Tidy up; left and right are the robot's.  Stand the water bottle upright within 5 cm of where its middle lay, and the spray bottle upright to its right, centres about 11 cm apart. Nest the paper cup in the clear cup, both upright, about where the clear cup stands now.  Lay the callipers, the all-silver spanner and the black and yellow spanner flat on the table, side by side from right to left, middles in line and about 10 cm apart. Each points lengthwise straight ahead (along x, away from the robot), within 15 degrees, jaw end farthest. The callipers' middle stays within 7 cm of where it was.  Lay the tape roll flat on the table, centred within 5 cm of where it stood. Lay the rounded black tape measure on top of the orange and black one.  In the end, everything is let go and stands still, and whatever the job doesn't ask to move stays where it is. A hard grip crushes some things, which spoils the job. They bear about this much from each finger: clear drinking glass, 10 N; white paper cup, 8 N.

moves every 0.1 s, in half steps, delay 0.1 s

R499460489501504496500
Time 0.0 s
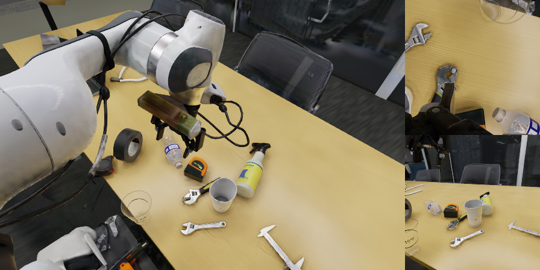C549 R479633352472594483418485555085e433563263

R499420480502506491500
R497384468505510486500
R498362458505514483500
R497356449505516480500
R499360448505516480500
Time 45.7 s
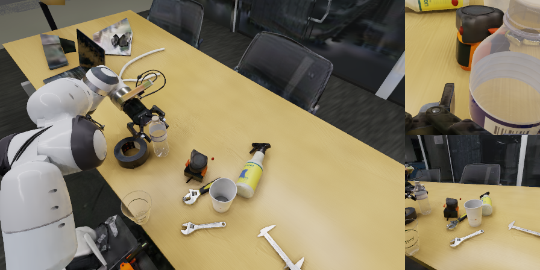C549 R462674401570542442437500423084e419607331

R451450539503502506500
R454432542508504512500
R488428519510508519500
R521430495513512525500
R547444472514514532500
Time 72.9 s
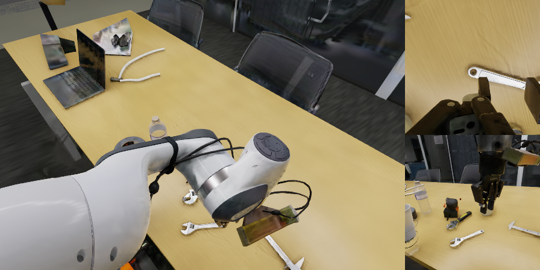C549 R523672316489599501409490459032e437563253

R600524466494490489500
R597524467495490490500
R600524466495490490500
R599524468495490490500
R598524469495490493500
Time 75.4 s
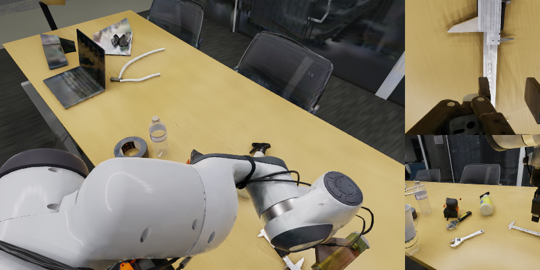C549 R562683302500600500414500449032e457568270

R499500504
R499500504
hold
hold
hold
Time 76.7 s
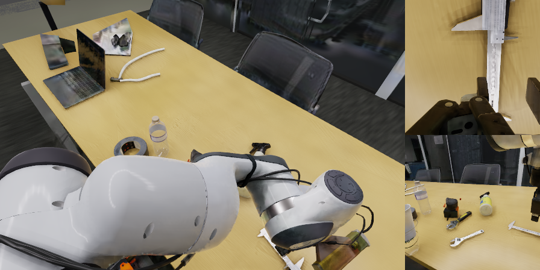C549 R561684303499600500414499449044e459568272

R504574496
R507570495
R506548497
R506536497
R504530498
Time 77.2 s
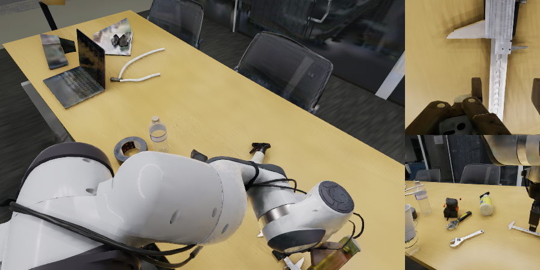C549 R562695302498600499415498448044e463571276

R501526499
R501528499
R500528497
R500528497
R501528499
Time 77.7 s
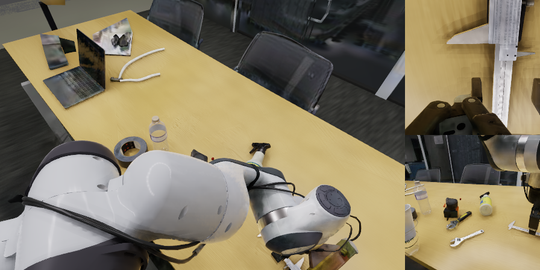C549 R562699302498600499415498448044e464572278

R500522500
R500516500
R500510500
R500508500
R500506497
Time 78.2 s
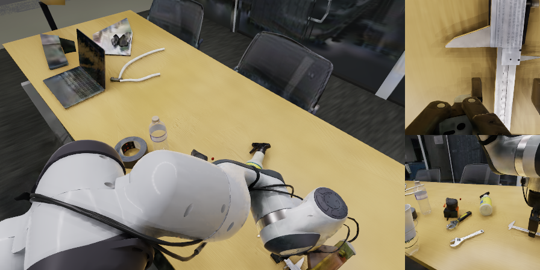C549 R562701303499600499415498448044e465572279

R499506499
R497504497
hold
R496496502
R497494503
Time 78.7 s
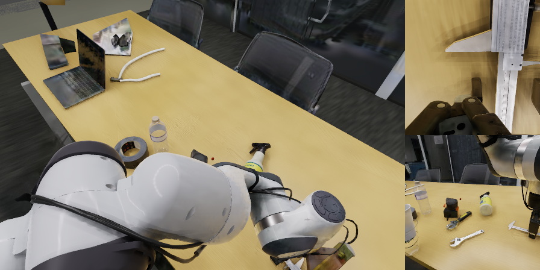C549 R562703302500600499415499448044e465572278

R497494503
R497494500
R497496500
hold
hold
hold
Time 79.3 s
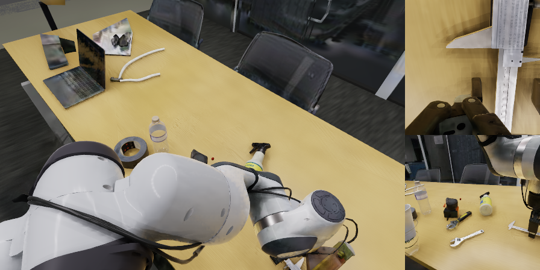C549 R562702302500600500415500447044e465572278

R499502499500498500460
R499502499500498500460
R501502499500498500460
R501500499500500500469
R503500500500500500479
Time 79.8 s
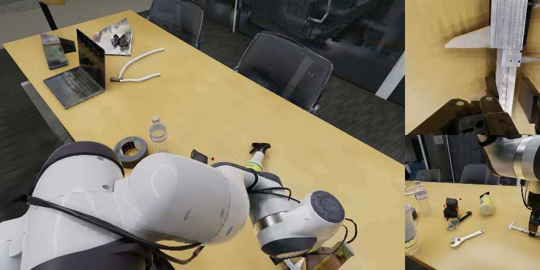C549 R562702302500600500415500447017e465572278

R503500500500500500484
R501488499500500500484
R501476499500500500484
R504444498500508500490
R504416498500516500490
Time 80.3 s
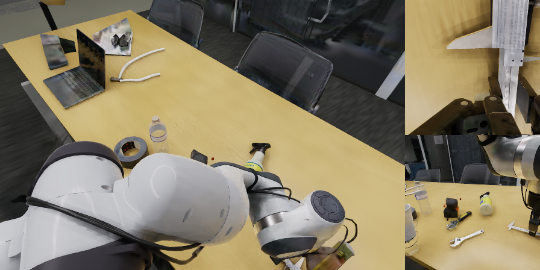C549 R562701303500600501415501447017e464572277

R520424496499530501490
R534442495496542502490
R531468493494580503490
R522490493493616505490
R512500495493642505490
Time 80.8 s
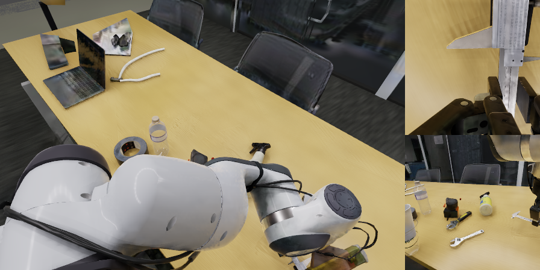C549 R565691302501600504402502479017e462570274

R510504498493648505490
R509502502493614505490
R510502504494618503490
R511500502494630503490
R523514502496614502490
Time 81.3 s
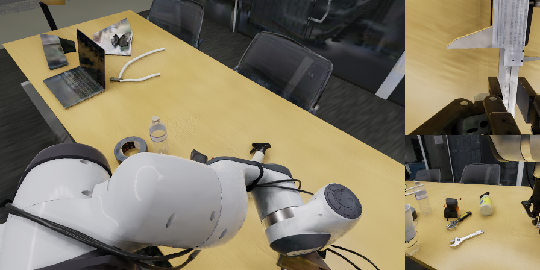C549 R565691302500600502417499556017e462570275

R533526503496586502490
R537530504494556500490
R537536504493534499490
R533536505493520499490
R527532506494512497490
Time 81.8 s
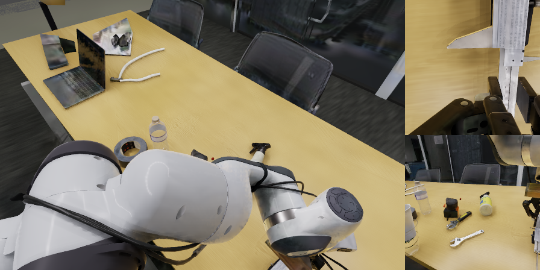C549 R567695302499600502442498581017e464572278

R524528506496508499490
R523522504496506499490
R522520506496506499490
R522520506496504499490
R520520505
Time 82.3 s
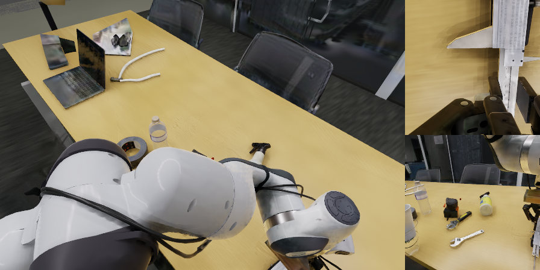C549 R568700302499600502444498583016e467574281

R519516506
R519510506
R519506506
R519502506
R519502506
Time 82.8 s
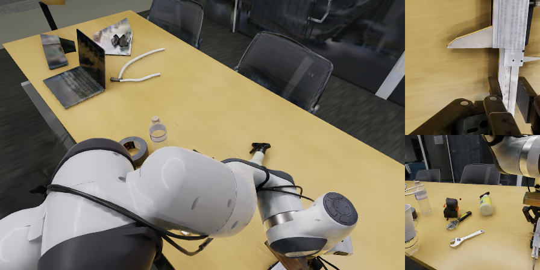C549 R568701302499600501444498583016e468575282

R517502505
R516504503
R511504502
R507504501
hold
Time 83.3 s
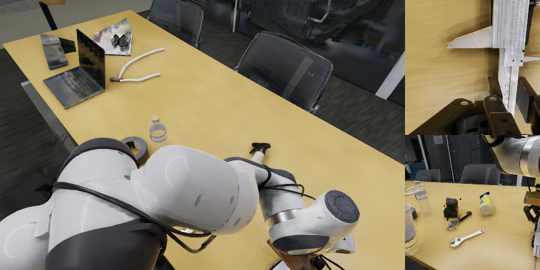C549 R570702302500600500444500583016e469575283

hold
R496498499
R494498500
R494498500
R494498500
R494498500
R494498500
R494498500
R494496500500500500527
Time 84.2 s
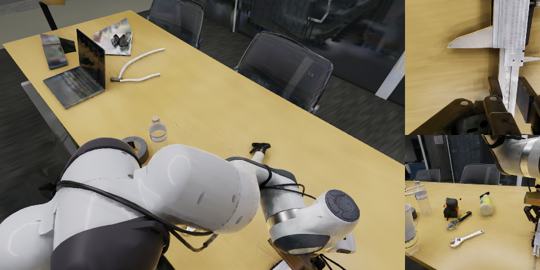C549 R571702302500600500445500583016e469576284

R494496500500500500527
R494496500500500500526
R496498499500500500518
R483464501500492500509
R473430506500486500500
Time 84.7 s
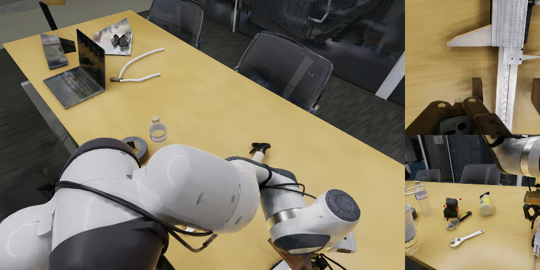C549 R571701303500600500445500583043e467575282

R448430513500472500500
R424442518500460500500
R405466519499450499500
R395482521499444499500
R395490521499440499500
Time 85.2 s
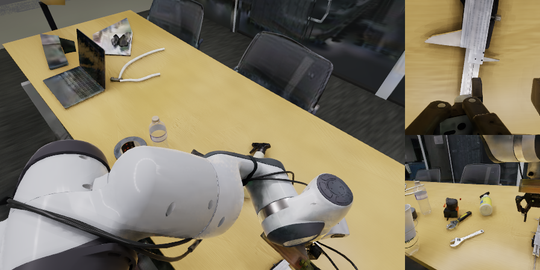C549 R559691307499600500429499570043e459569275

R402490522500438497500
R409488520501438496500
R413488522503436494500
R416488521503436494500
R419488521503436494500
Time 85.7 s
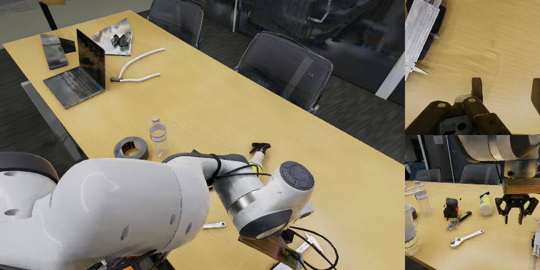C549 R541689313497600499409498541043e450565266

R445492513504406496500
R471494506504376496500
R494498497504360496500
R505500494503388494500
R510502492501382496500
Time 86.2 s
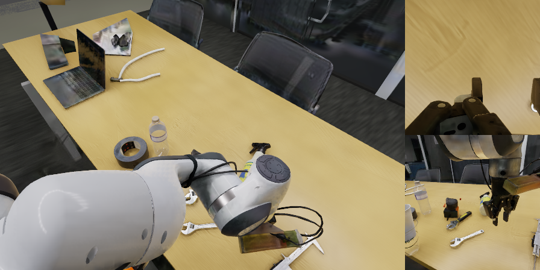C549 R533687315498600500403498477043e445564260

R510502492501368496500
R510502495501350496500
R483498504500372497500
R457494512500398497500
R434490519500418497500
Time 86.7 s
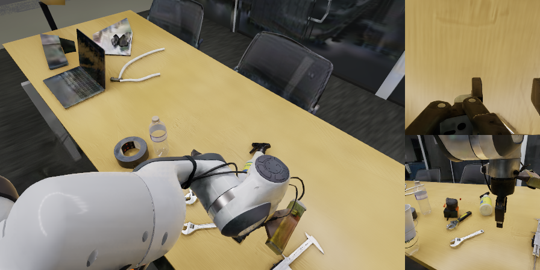C549 R531688316499600499445499416043e444564258

R420486523501428499500
R412482523501432499500
R409480523503436497500
R415482520503440497500
R424484518504448498500
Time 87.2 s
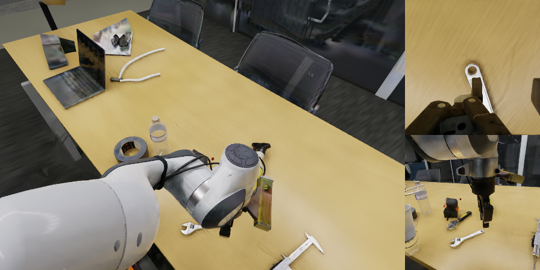C549 R515686322499600499482498402043e439564251

R437486513503456500500
R462490506501470499500
R472492504501474499500
R478494504501478499500
R479494505501478499500
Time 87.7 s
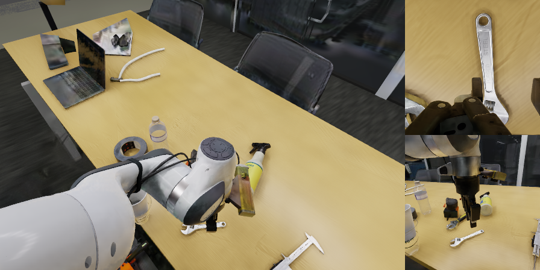C549 R506684324499600499500499400043e436564245

R479494505501480499500
R482494505501482499500
R483494504501484499500
R486494504501484499500
R486494504500484497500
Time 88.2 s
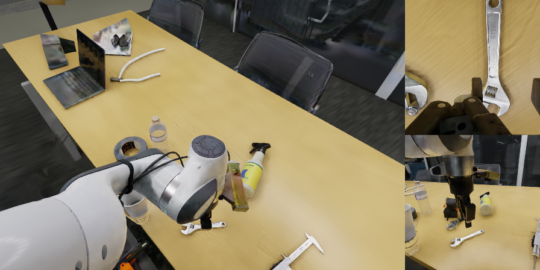C549 R501684325499600500507500400043e435565243

R492496503500486497500
R497496500500490497500
R501498499501492499500
R504498498500492500500
R504498498500492500500
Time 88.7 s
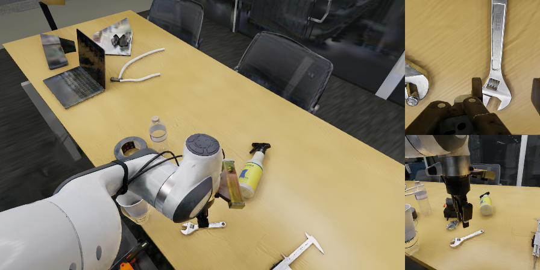C549 R500683326499600500510500401043e434565241

R506498500500494500500
R506498500
R506498500
R506498500
R504498501
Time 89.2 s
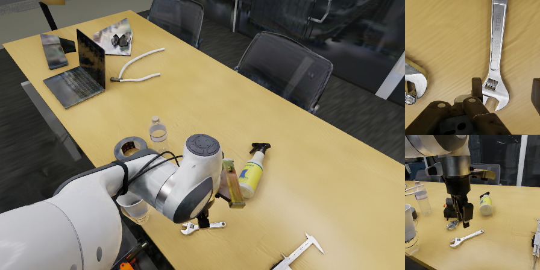C549 R500683325499600500513500401043e434565241

R504498501
R503498503
hold
hold
hold
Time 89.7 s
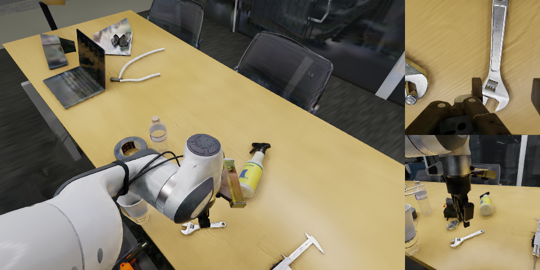C549 R500683326499600500513500401043e435565242

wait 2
R501526499
R503552500
R503550500
R503562503
R502562504
R500562506
R500548506
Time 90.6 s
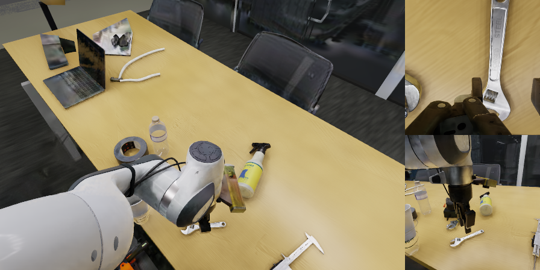C549 R501692325499600498513498401043e438564247

R500542506
R500536506
R500536506
R497534506
R497534506
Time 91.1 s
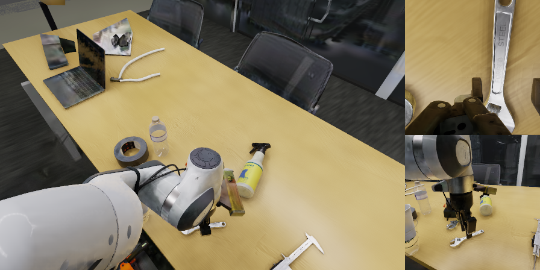C549 R501697325499600497513497401043e440564251

R497532506
R496532507
R496526507506500500500
R495520506506502500500
R495516506506502500500
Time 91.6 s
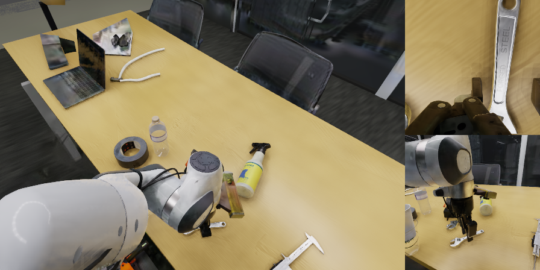C549 R501700325500600497514497401043e441563254

R495512506507502501500
R495510506507502501500
R495510506507502501500
R493510505
R494506503
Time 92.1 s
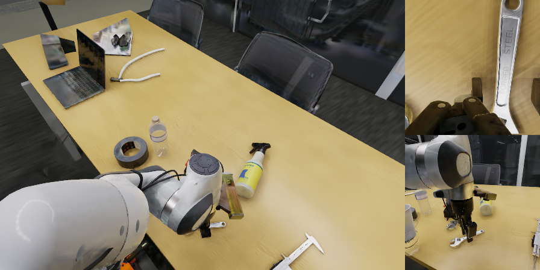C549 R501701325500600499513499401043e441563254

R499504501
hold
hold
hold
R501500499499500499460
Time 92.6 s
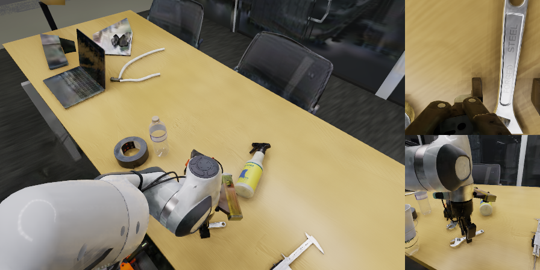C549 R501702326500600500513500401043e441563255

R501500499499500499460
R501500499499500499460
R501500499499500499470
R501500499499500499480
R501500499499500499484
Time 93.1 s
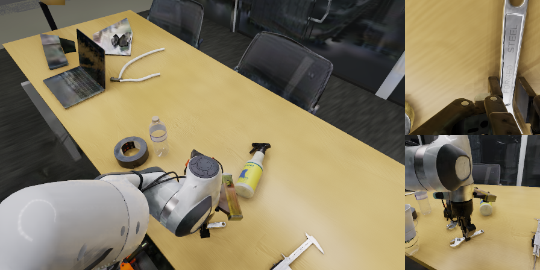C549 R501702326500600500513500401016e441563254

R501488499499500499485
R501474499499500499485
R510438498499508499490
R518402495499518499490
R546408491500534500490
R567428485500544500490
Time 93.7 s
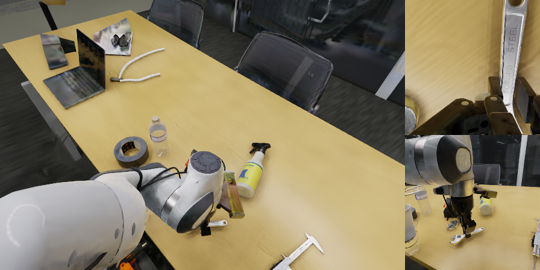C549 R503695326500600500507500400016e440563253

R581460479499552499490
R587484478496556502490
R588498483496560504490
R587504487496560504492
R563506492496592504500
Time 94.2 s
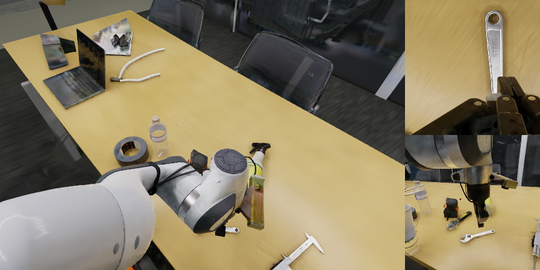C549 R519690322501600502475502403000e441564253

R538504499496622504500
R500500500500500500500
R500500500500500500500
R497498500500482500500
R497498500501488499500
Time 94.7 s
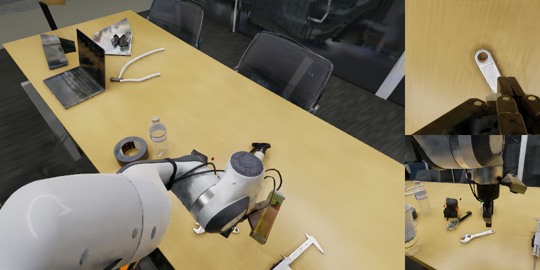C549 R523691321501600500448501415000e443564258

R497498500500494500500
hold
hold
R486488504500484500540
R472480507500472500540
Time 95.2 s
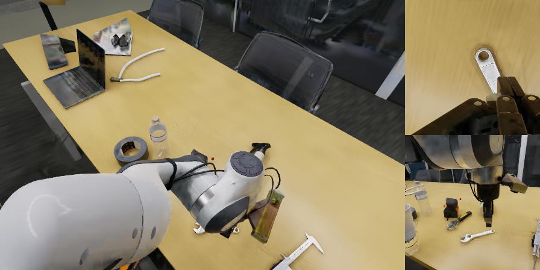C549 R523691321501600500451501413003e443564257

R462472509500462500540
R454466509500458500531
R449464505500456503522
R449462503500454503513
R449462503499454501500
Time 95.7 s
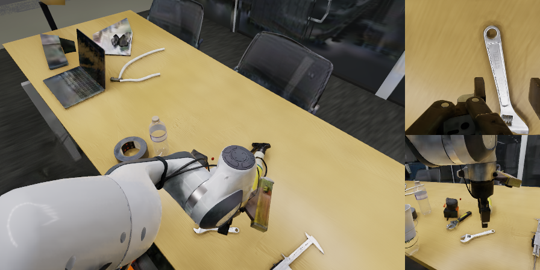C549 R518688324501600501474501403044e440563254

R448462501499454501500
R457470499499468501500
R471478496499480501500
R483486492499490501500
R487492491496494502500
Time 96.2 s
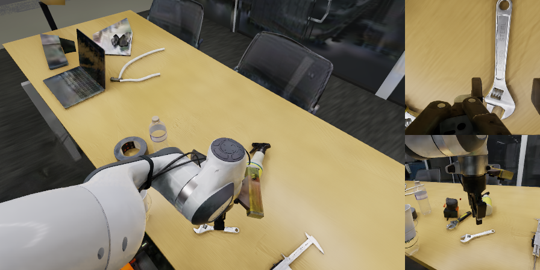C549 R513684325500600502493502400044e438564248

R490494491
R490494491
R491492495
R494492497
R499494499
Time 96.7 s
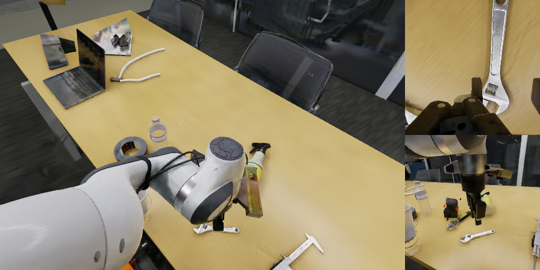C549 R512683324500600500495500400044e437564247

hold
hold
hold
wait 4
R501528501
R501554501
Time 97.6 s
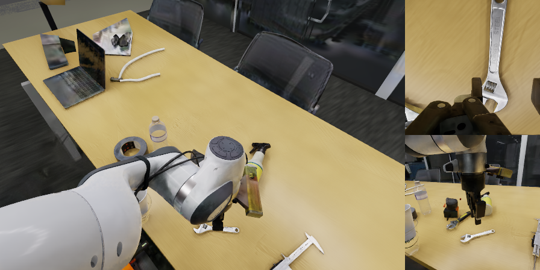C549 R511683323499600500495500400044e438564247

R504552501
R506562503
R507560507503502497500
R509560508
R506546508
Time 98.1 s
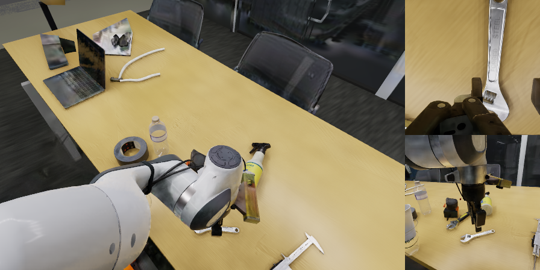C549 R511692323500600499494499400044e440564251

R506540508
R505534510
R505532510
R505532510
R503530511
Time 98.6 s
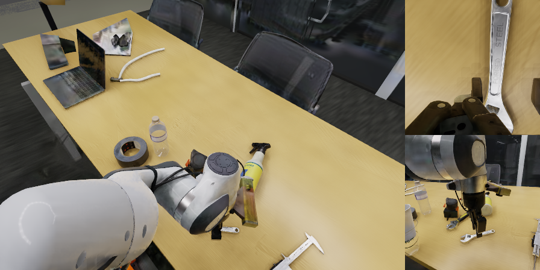C549 R511697322501600498494498400044e442564256

R503530511
R503530511
R502526510
R503520508
R503514508
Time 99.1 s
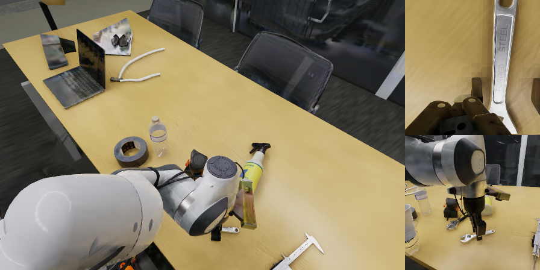C549 R511701323501600498493498400044e444564258

R503510508
R503508508
R503508508
R503508506
R503506503
